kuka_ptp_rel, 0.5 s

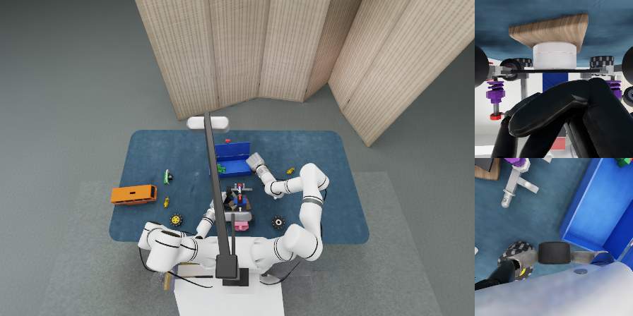R joints 68 -85 11 -93 -14 52 -74, 469 -108 110, 3 2 -100, 88 47 3, 42, tips -2 89 131, -16 126 153, -14 79 81, -30 80 71, -46 83 61. L joints -22 -116 -1 -87 72 66 8, 283 2 80, 1 -95 -30, 100 1 0, 30, tips 0 91 124, 20 120 148, 18 80 81, 34 81 71, 54 79 71. Camera -100 -13 1288, 48 0 -88, -2 -100 -1

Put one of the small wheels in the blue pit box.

R: PTP_REL {A1 12.01, A2 -4.33, A3 -5.24, A4 15.31, A5 3.35, A6 -11.86, A7 -8.51}
R: GRIP(0.0)
L: GRIP(0.0)
